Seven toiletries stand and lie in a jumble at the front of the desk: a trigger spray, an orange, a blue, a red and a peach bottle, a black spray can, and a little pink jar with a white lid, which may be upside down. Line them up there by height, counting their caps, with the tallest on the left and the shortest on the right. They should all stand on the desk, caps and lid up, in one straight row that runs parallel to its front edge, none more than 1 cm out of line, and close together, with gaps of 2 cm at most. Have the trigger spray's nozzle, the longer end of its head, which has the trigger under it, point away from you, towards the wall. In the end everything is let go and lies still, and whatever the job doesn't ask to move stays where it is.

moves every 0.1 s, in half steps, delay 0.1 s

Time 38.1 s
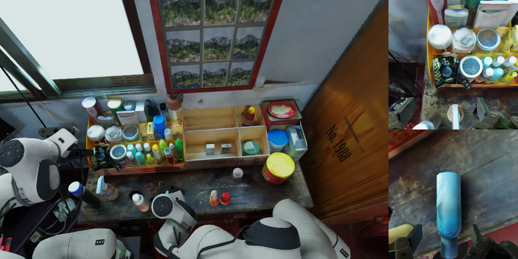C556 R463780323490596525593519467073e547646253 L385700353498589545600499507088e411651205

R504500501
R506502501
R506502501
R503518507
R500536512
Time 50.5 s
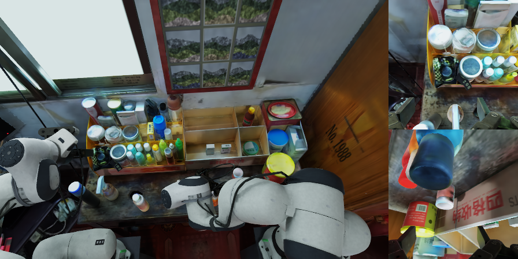C556 R533754350558567546433507574088e574627283 L385700353498589545600499507088e411651205

R555534498463498547500e749514707
R545528498469500544500e725530667
R548530501467502546500
R550526507469502546500
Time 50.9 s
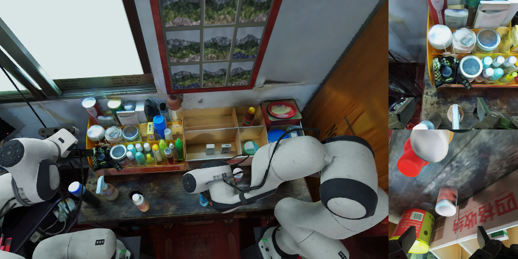C556 R543759355546581537429508570088e600627304 L385700353498589545600499507088e411651205

R543522510474500541500
R542528514474498541500
R534530515477496537500
R527528512481496534500
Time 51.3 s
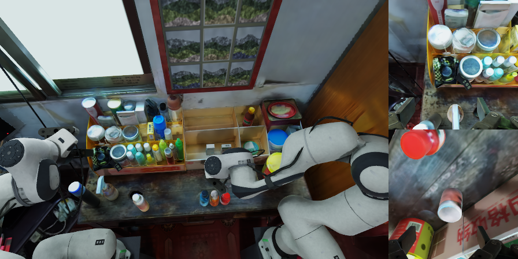C556 R553763359533590527427506568088e624634313 L385700353498589545600499507088e411651205

R515528508486498528500
R505528505490498525500
R498524502493500521500
R496520501495500520500
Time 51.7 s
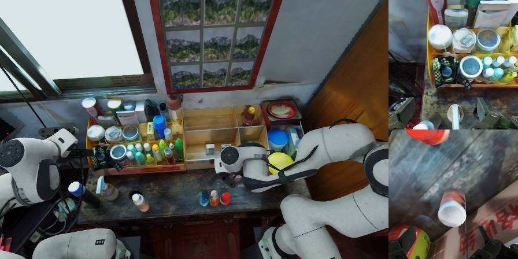C556 R557768362525594522425505566088e634638313 L385700353498589545600499507088e411651205

R492510499498500516500
R490508499498502514500
R488508496498502512500
R486510496498502512500e524518503
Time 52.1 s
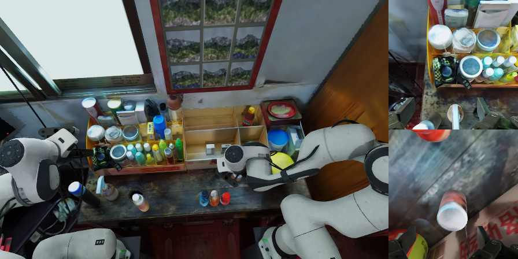C556 R559771363522596520424504565088e636640314 L385700353498589545600499507088e411651205

R486512498500502512500e521518507
R484512496500502512500
R480508495498502512500
R479502493498504512500
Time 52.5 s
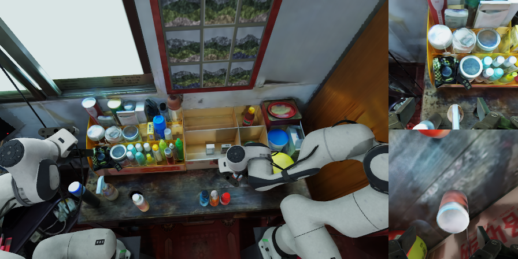C556 R560774363521596519424503565088e636640315 L385700353498589545600499507088e411651205

R477498493500504512500
R477494495501502510500
R476492497501504510500
R478492495501504510500
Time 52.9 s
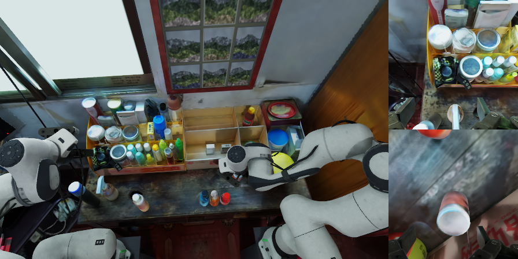C556 R560775363520596519424503564088e637641315 L385700353498589545600499507088e411651205

R480494495501504510500
R486494496501504506500
R494494499501504504500
R500496500
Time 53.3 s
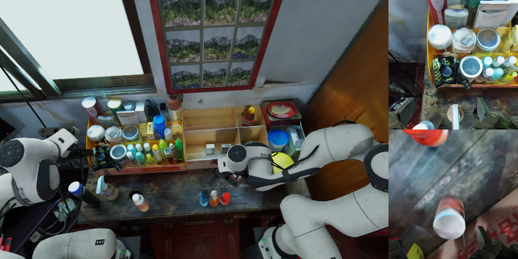C556 R557774362516597518424501565088e638642316 L385700353498589545600499507088e411651205

R504498501
R506498501
R506500499
R504500499
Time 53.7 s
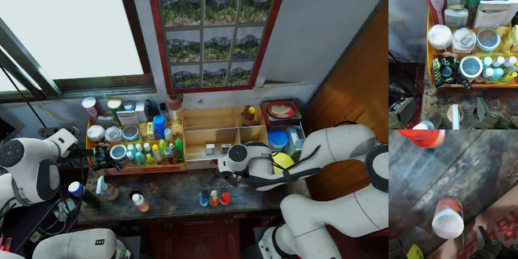C556 R557774362515597519425499566088e639643315 L385700353498589545600499507088e411651205

R504502499
hold
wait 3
R505516505
R507530509
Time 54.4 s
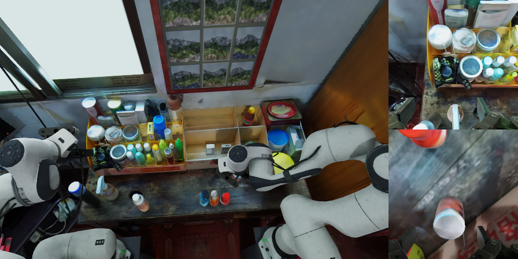C556 R557774362516597519425499566088e639643316 L385700353498589545600499507088e411651205

R507544509
R503550508
R500546512
R499540518
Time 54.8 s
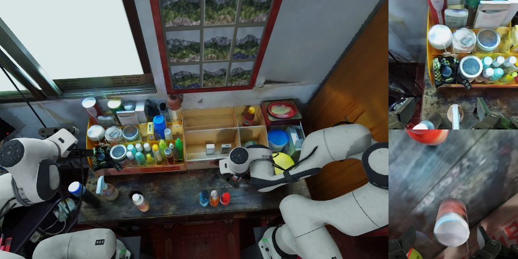C556 R559780362515597518425500566088e639644318 L385700353498589545600499507088e411651205

R499526520
R499514520
R499504520
R499502518
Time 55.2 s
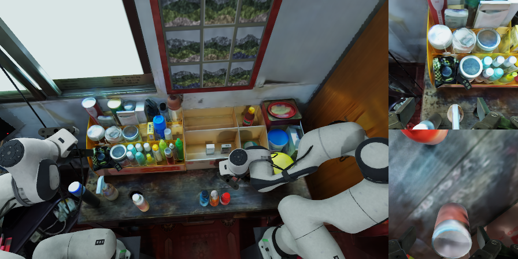C556 R559784362515597518425500566088e637645322 L385700353498589545600499507088e411651205

R500502516
R502502514
R503500510503500496460
R503500507503500496460
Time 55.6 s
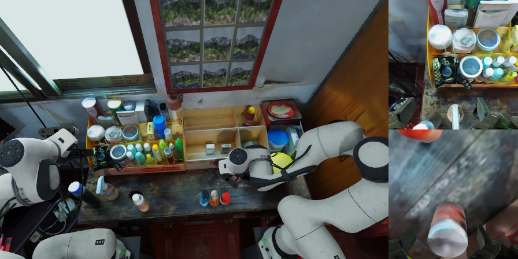C556 R558784364515597518425499566088e635644322 L385700353498589545600499507088e411651205

R504500503502500498460
R502500498500500498460
R503500496498500500460
R501502494498500502460
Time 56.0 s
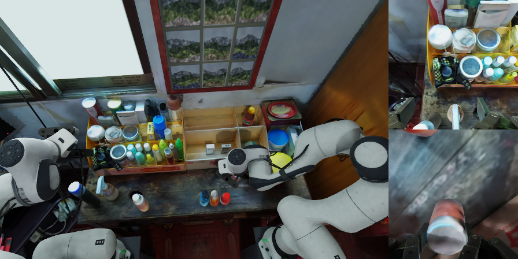C556 R559784365517597520424499565055e633643322 L385700353498589545600499507088e411651205

R499502494498502502460
R499502494
R499502494
R499502494
R499502494
R499484490498504502490
R500468488498508502490
R501456468497520504490
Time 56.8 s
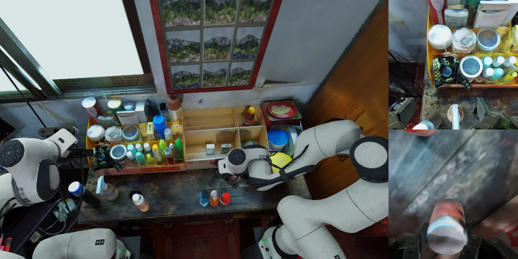C556 R558783365516597519426499567055e633642320 L385700353498589545600499507088e411651205

R503448450498532502490
R508458432498542502490e521484449
R507468422498546500490
R507480422498548500490
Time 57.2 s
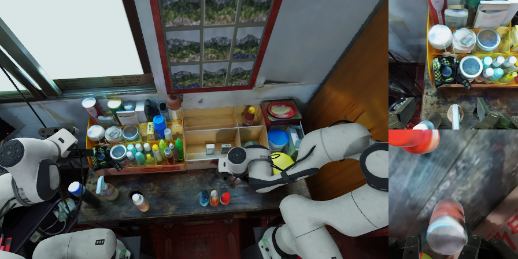C556 R558777358518597516437499578055e635640316 L385700353498589545600499507088e411651205

R509486424498548498490
R506488428498550498490
R504490430500550498490
R502494430500550498490
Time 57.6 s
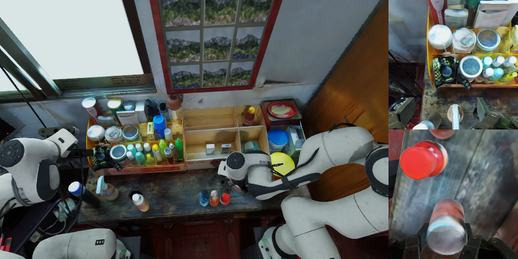C556 R559776347521597510460500591055e635639312 L385700353498589545600499507088e411651205

R500498431500546498490
R501498448500534498490
R497506461501526496490
R496512473501522496490
